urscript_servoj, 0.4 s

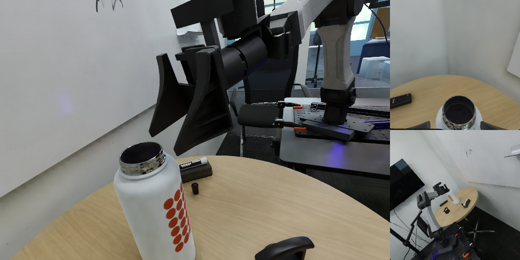R joints 0 117 90 13 1 1, 611 -5 238, 97 -2 -23, -2 -100 -1, 74. Camera 710 212 354, -50 -75 -42, -79 60 -12
servoj([-0.0051, 2.0337, 1.5742, 0.2291, 0.0162, 0.0158])
rq_move(0)

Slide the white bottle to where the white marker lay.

servoj([-0.0136, 2.0281, 1.6130, 0.2366, 0.0095, -0.0035])
rq_move(2)
